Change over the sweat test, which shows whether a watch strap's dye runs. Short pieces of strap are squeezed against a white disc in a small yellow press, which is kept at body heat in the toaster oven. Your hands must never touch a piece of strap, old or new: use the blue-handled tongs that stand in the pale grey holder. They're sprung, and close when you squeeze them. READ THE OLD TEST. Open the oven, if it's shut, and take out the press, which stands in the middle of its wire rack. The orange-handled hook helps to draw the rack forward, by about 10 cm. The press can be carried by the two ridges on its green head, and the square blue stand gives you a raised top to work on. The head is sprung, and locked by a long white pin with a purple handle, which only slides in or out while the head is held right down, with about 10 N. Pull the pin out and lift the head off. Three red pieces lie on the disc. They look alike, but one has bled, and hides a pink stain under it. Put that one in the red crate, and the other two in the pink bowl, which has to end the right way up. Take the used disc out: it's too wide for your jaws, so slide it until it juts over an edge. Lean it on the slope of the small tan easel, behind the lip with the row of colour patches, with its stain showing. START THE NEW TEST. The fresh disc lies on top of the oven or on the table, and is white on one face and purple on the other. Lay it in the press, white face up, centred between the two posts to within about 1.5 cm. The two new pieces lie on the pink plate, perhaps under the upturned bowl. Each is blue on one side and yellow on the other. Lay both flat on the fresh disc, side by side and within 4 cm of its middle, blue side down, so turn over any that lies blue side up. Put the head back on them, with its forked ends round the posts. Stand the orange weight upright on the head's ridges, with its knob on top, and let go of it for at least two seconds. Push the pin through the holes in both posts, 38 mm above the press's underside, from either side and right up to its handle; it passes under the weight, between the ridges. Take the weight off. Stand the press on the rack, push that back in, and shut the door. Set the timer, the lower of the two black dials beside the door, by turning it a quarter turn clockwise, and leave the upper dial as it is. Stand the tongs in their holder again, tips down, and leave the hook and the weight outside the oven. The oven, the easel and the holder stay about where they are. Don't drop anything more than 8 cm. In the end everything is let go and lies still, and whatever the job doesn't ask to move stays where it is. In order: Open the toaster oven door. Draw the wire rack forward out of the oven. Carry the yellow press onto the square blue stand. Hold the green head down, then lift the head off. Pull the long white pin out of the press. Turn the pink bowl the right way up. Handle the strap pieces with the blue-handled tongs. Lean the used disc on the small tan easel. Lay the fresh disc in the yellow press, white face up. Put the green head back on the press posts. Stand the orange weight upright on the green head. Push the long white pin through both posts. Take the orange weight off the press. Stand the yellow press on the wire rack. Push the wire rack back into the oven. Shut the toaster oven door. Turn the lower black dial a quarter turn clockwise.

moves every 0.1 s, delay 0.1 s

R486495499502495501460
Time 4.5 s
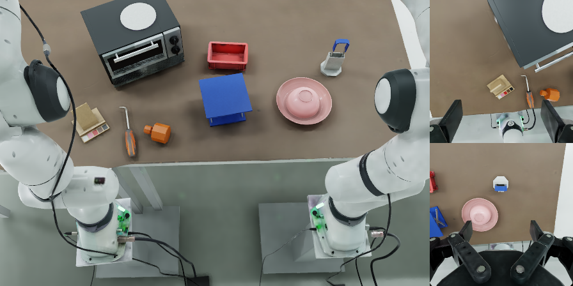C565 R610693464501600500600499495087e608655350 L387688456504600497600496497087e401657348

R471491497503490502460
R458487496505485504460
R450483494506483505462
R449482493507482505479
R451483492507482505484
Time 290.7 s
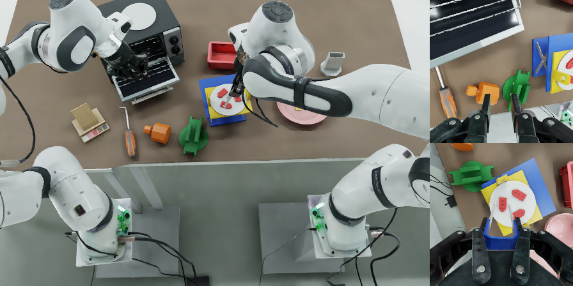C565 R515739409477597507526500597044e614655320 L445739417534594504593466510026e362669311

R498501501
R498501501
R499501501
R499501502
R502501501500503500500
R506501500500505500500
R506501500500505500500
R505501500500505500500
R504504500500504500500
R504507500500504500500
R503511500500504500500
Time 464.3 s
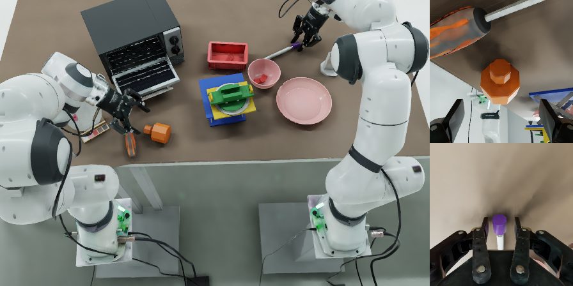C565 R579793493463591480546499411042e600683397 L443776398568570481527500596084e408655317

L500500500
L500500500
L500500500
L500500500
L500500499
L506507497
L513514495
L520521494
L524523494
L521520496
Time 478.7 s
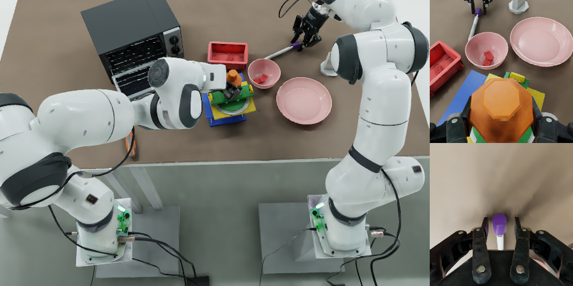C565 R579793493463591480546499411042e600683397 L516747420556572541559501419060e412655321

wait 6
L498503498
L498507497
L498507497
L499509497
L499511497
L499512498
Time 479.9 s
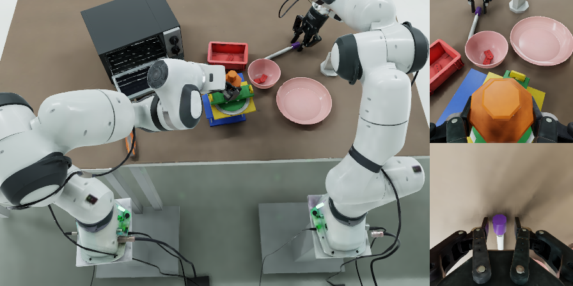C565 R579793493463591480546499411042e600683397 L516748420556572541559501419060e412655321

L500513498
L500514499
L500512499
L500511499
L501511499
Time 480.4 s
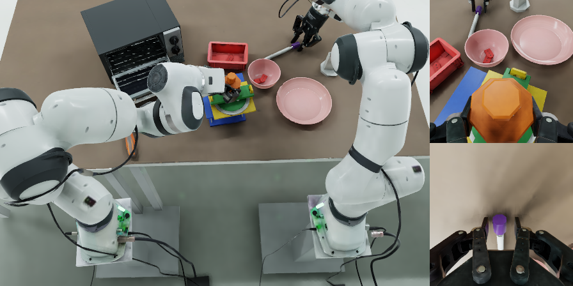C565 R579793493463591480546499411042e600683397 L515750420556571542559501419060e412655324

L501511499
L501511499
L501511499500501502523
L501510499500501502523
L501509499499500501523
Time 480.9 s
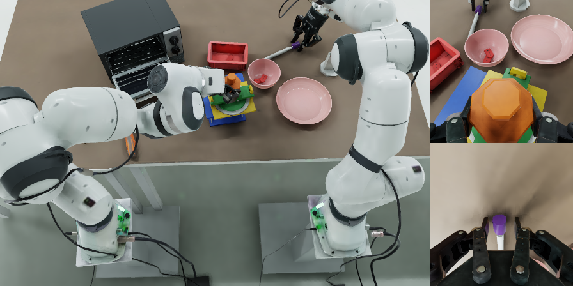C565 R579793493463591480546499411042e600683397 L516751420556571543559502419066e412655325

L500510497498501501516
L497515495497501502500
L496516495497501502500
L497513495
L497508496
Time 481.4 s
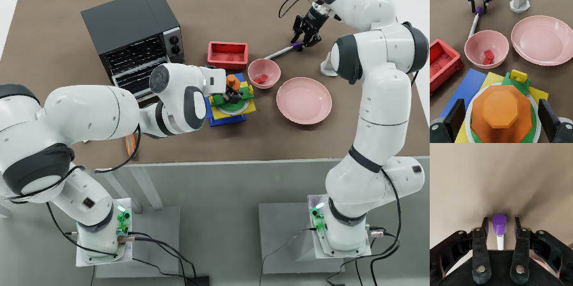C565 R579793493463591480546499411042e600683397 L516752420556571542559502419083e413655326

L497503497
L497499497
L497498498
L498498498
L497498498
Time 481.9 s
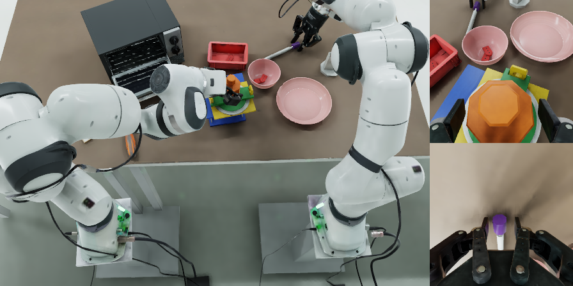C565 R579793493463591480546499411042e600683397 L516754420556572541559501419083e413655327

L497498498
L498497498
L498497498
L499497498
L499498499
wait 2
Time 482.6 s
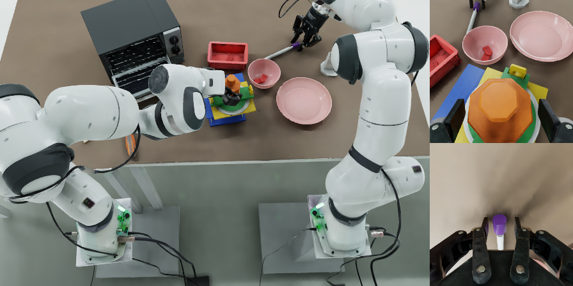C565 R579793493463591480546499411042e600683397 L516753419556572541558501419083e413655326

hold
hold
R499499501500499501500 L493491495
R498499502 L486482490
R498499502 L479473486
R498499502 L472468484
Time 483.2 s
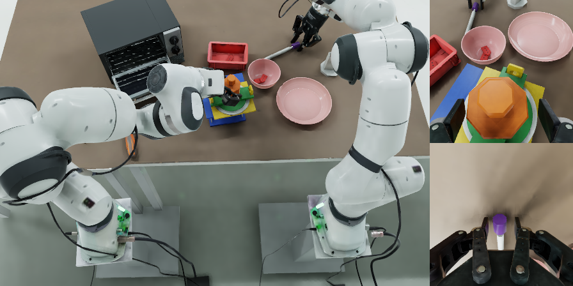C565 R579793493463591480546499411042e600683397 L515750417557572540558499418083e410656320

R498499502501498501460 L473465487499499506476
R498499502501498501460 L476464490496499511476
R499500502500499501460 L485466499492498517477
R499500501500499500476 L493467508489497521493
R499500501500499500480 L503467514487497522500
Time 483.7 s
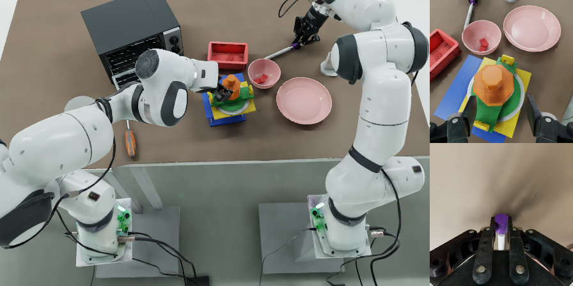C565 R579793494463591480547500412020e600683397 L508738411548582532557500418058e406659303

R499500500500499500480 L510468519486498522500
R499500499500500500480 L512478520490498515500
L513488520494498508500
R500486499 L512499518497499504500
R500473499 L508504515498499502500
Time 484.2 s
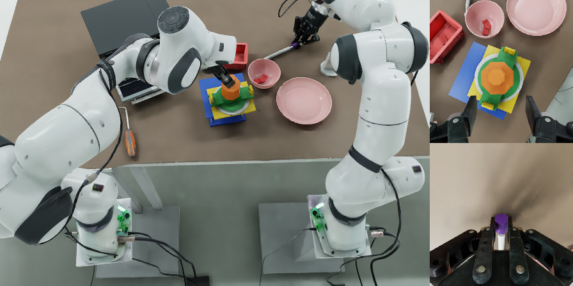C565 R579792494463591480547500412020e601683397 L509729412532592522558500418058e413659304

R500459496 L506503512
R502448493 L505500512
R504455491499503499490 L505499510
R506457481499505498490 L504499508
R507461472499506498490 L503500505
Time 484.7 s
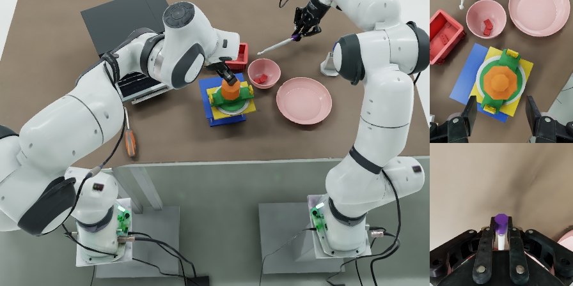C565 R577780495461590480548502412020e601680394 L510730415531593522558500419058e414658307

R507461463498507498490 L501500502
R506470463498507497490
R506472456498507497490
R506476450499507497490 L499500498
R506477443499507497490 L498500498
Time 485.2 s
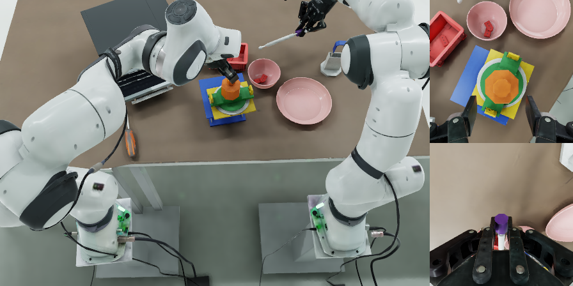C565 R577767487458589482543502410020e603671384 L510730416531593521558499419058e415657309

R507482451499507497490 L498500498
R507485449500507496490 L498500499
R508488446501507496490 L498500499
R508490442501508496490 L498500499
R508493449501507496490 L498500499
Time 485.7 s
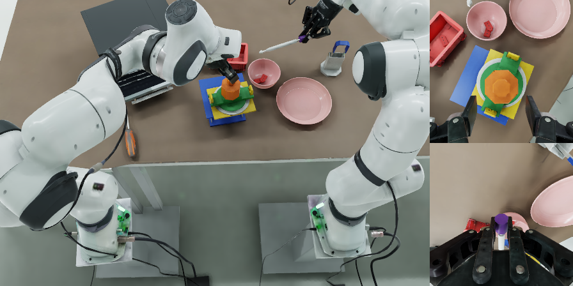C565 R578761473456588483538501408020e605662371 L511730416531593521558499419058e415657309

R508494446501507495490 L498500499
R509495444501507495490 L498500499
R508496439500507495490 L498500499
R508498448501506496490 L498500499
R508499446501506496490 L498500499
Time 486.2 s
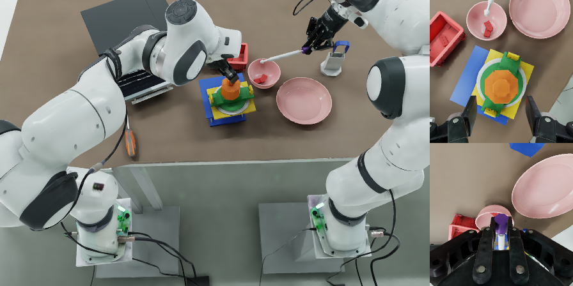C565 R579758457455588484533500406020e608657356 L510730416531593522558500419058e415658309

R508502445501507496490 L498500499
R508504443501507496490 L498500499
R508504449502506496490
R504506454502506496490
R501508461502505495490
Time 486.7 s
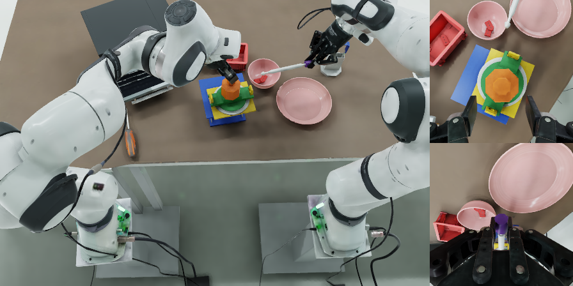C565 R579758443453587486528500404020e610654342 L510730416530593522559500419058e415658309

R499510466502505495490
R497510471501504495490
R499508477501503495490
R498507482502502495490
R498507486502502496490
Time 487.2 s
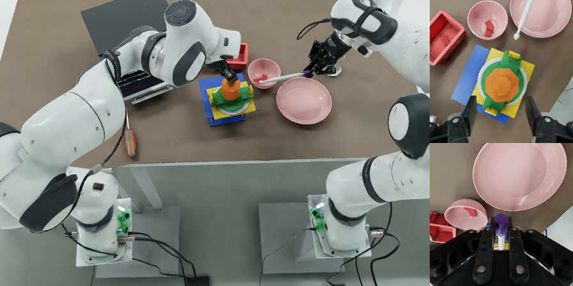C565 R577760437453587487526499403020e612654335 L510730416530593522559500419058e415658308

R496508487502502496490
R495508487502503496490
R494507487502503496490
R494506488502503496490
R496504488502503497490
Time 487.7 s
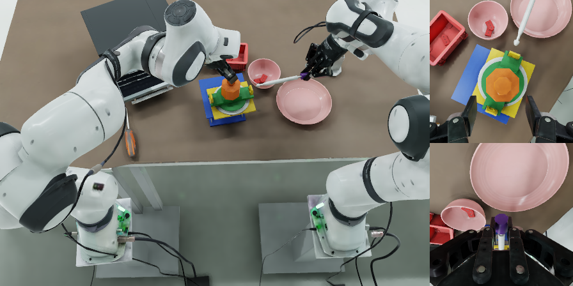C565 R575762436455588487526499404020e612654335 L510729416530593522559500419058e415658308

R499503489502503497490
R501502490502503498490
R502502490502503498490
R502502490502503498490
R502502490502503498490
R501501490501502498490
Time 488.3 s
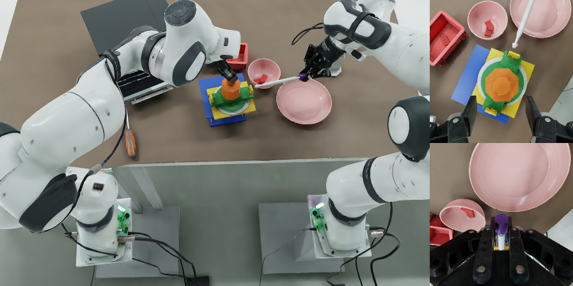C565 R574762435455589488525500403020e612654334 L510729416530593522559500419058e415658308

R501500491
R501500494
R502500497
R503501500
R502502502
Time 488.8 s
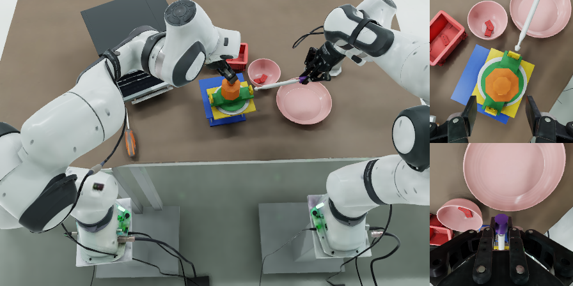C565 R574762432455589490524501403020e613654330 L510729416530593522559500419058e415658308

R501502502
R501502502
R500501503
R500501503
R500501503
R500501503
R500501503
R498502503
R495503503
R495502503
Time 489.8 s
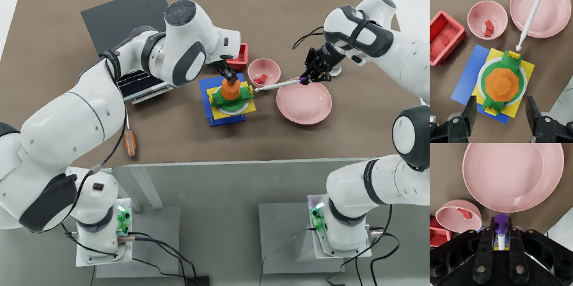C565 R575763432456589489524500403020e613654330 L510729416530593522559500419058e415658308

R496501503
R497500503
R498499503
R499499503
R499499502
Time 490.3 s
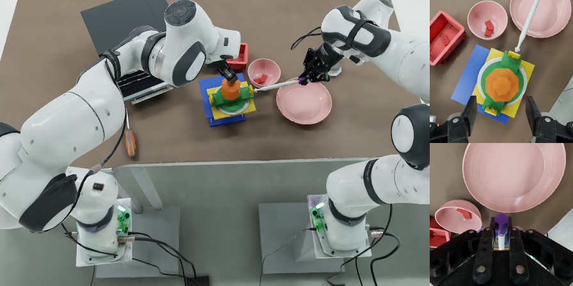C565 R574763433457590489525500403020e612654331 L510729416530593522559500419058e415658308

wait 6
R498499500
R498499500
R498499500
R496499500
R493499499
R491499499
R490499498
